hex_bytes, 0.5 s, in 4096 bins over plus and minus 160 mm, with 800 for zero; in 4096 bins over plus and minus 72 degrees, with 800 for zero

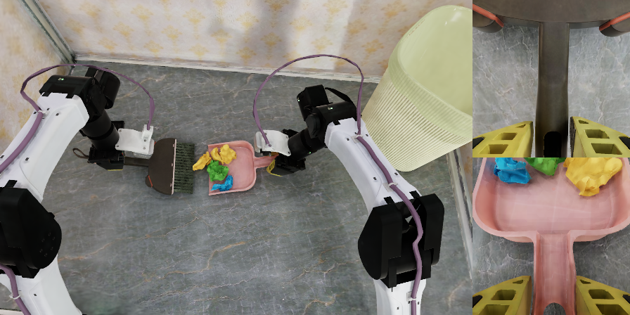R 85 717 287, -57 82 -6, -5 4 100, 25. L -289 685 282, -5 99 -9, 7 -9 -99, 23. Camera 757, 0 92 39, 100 0 0

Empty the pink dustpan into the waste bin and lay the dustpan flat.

7FB7FF7FD800800800FFF9F98677EC7FF7F7804FFF
